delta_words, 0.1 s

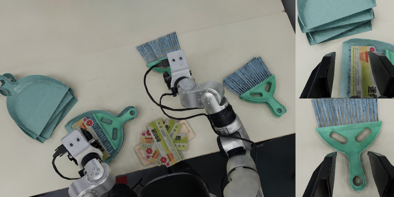R 76 885 333, -20 74 64, 96 0 29, 41. L -199 853 131, -50 55 67, 80 0 60, 43. Camera 937, 0 96 27, 100 0 0

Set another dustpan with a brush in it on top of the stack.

R right 0 open 1 L left 39 up 5 away 8 tipnear 1 ccw 4 tipright 1 close 10
